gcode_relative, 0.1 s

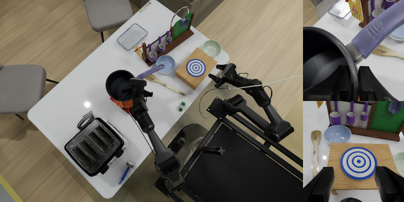R 206 -303 245, 84 -7 -54, -3 -100 8, 50. L 480 34 251, 57 -50 -65, -79 -56 -26, 10. Camera 216 227 1154, 16 -19 -97, -77 -64 0

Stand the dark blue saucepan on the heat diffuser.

T1 G91 G1 X0.0 Y0.0 Z0.0 A0.0 B0.0 C0.0 S49.6
T2 G91 G1 X-1.0 Y1.1 Z-10.3 A0.6 B0.8 C-0.2 S0.0
